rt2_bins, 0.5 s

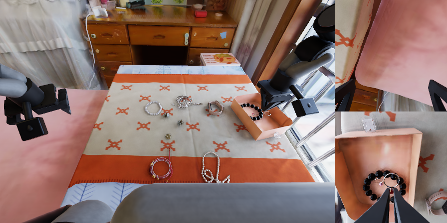R 411 -262 90, 2 -1 -100, -19 98 -1, 5. L 361 400 106, 23 10 -97, -43 90 -1, 89. Base. Camera 65 61 438, 69 -1 -73, -1 -100 0

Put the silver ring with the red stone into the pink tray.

0 123 116 98 128 131 126 255 128 128 128 128 128 128 3 128 128 128
